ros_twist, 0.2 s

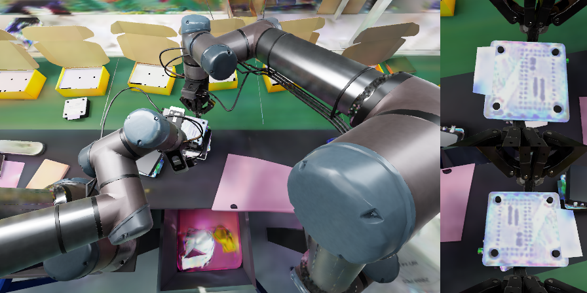R 450 90 150, -30 7 -95, 25 97 0, 0. L 334 133 144, 29 -6 -96, -25 -97 -1, 0. Camera 72 5 750, 39 0 -92, 0 -100 0

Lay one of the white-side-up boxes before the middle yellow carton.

right_twist: {linear: {x: 0.000, y: 0.000, z: 0.020}, angular: {x: 0.00, y: 0.00, z: 0.00}}
right_gripper: {position: 0.000}
left_twist: {linear: {x: 0.000, y: 0.000, z: 0.020}, angular: {x: 0.00, y: 0.00, z: 0.00}}
left_gripper: {position: 0.000}
